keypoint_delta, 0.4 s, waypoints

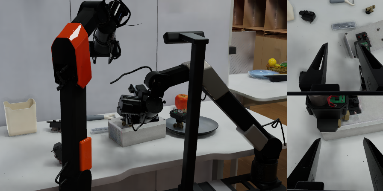R -25 418 1184, -29 54 79, 94 0 35, 62. L -140 206 1191, -17 65 74, 98 1 21, 43. Camera 528, 0 26 96, 100 0 0

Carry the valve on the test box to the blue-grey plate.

R485502519496496500504497502 L500500500504500501495500499
